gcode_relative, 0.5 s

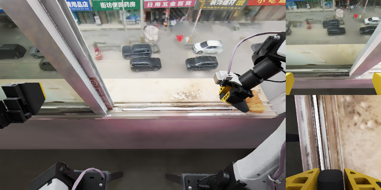R 315 -311 61, -14 42 -90, 98 -9 -20, 27. L 187 276 316, 83 2 -56, 2 -100 0, 94. Camera 47 5 548, 48 2 -88, 2 -100 -1

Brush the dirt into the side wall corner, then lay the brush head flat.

T1 G91 G1 X-28.6 Y-5.9 Z-16.6 A1.5 B1.8 C-0.5 S0.0
